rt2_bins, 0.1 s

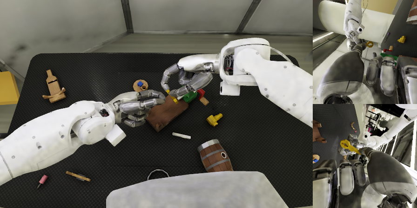R 460 21 259, -56 65 -51, -83 -43 36, 6, tips -35 -90 192, -34 -101 193, -18 -77 99, 1 -78 93, 19 -85 82. L 454 39 212, -7 -99 7, 58 -10 -81, 37, tips -49 75 198, -47 121 199, -21 74 101, -1 77 95, 18 83 84. Camera 176 52 786, 42 0 -91, 1 -100 0

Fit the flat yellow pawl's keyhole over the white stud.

0 128 128 128 128 128 128 255 128 128 128 128 128 128 128 128 128 128 128 128 128 128 128 132 133 126 132 121 131 147 128 128 128 128 128 128 128 128 128 128 128 128 128 128 128
